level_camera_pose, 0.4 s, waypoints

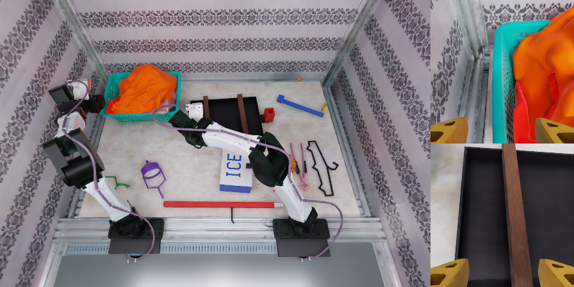R -76 818 560, 5 67 74, 99 -11 3, 46. L -514 757 655, 0 50 86, 100 0 0, 45. Camera 945, -1 87 50, 100 2 0
R481704390505567574599489503046 L372689414500550586600500500045

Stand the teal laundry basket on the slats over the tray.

R468700386500555584600497501046 L369695419500550587600500501045
